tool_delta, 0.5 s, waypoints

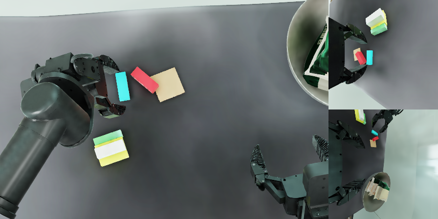R 234 1005 127, -13 58 80, 98 -2 18, 105. L -108 1166 263, 38 92 7, -19 0 98, 82. Camera 1215, 0 98 18, 100 0 0

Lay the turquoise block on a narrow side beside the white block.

L496514505501497502501
